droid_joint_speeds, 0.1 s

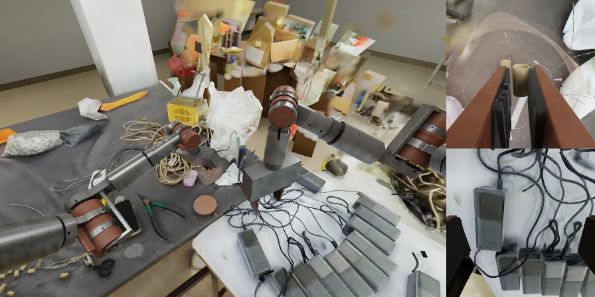R joints -19 77 32 -85 67 113 48, 520 -125 178, 0 0 -100, 44 -90 0, 72. L joints -139 -103 123 -51 -17 70 -23, 783 54 59, 32 -30 -90, -42 -89 15, 10. Torso joints 503. Base. Camera 152 0 691, 76 -1 -65, -2 -100 -1

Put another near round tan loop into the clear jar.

[0.00, 0.00, 0.00, 0.00, 0.00, 0.00, 0.00, 0.00, -0.07, -0.01, 0.05, 0.35, -0.04, -0.26, 0.00, 1.00, 0.000, 0.000, 0.000, 0.00]
